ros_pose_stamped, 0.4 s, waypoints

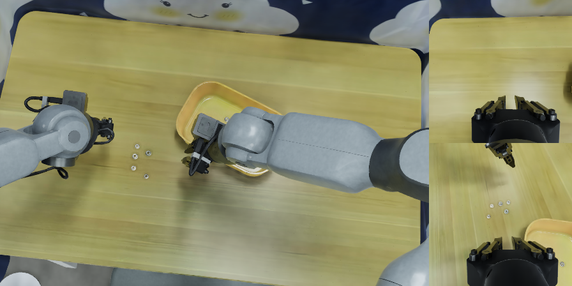R 454 59 97, 8 43 -90, 98 -20 0, 21. L 514 251 92, 42 -1 -91, 0 -100 0, 20. Camera 114 -41 1333, 29 3 -96, 11 -99 0
right_pose: {position: {x: 0.4540, y: 0.0594, z: 0.0972}, orientation: {x: -0.756, y: -0.615, z: -0.171, w: 0.142}}
right_gripper: {position: 0.0209}
left_pose: {position: {x: 0.5144, y: 0.2515, z: 0.0920}, orientation: {x: 0.976, y: -0.002, z: 0.216, w: 0.003}}
left_gripper: {position: 0.0204}

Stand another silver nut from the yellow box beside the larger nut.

right_pose: {position: {x: 0.4871, y: -0.0171, z: 0.1005}, orientation: {x: -0.712, y: -0.666, z: -0.163, w: 0.150}}
right_gripper: {position: 0.0210}
left_pose: {position: {x: 0.5144, y: 0.2515, z: 0.0919}, orientation: {x: 0.976, y: -0.002, z: 0.216, w: 0.003}}
left_gripper: {position: 0.0205}
